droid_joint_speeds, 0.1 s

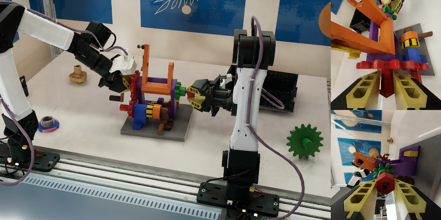R joints 6 104 30 56 -71 68, 309 -107 116, 20 97 -10, 6 -12 -99, 28. L joints -24 83 48 -14 28 61, 301 85 122, 34 -65 -68, -92 -7 -39, 22. Camera -816 -344 756, 82 23 -52, 27 -96 0

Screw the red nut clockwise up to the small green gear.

[0.01, -0.16, 0.24, -0.99, -0.01, 0.16, 1.00, 0.00, 0.00, 0.00, 0.00, 0.00, 0.00, 1.00]
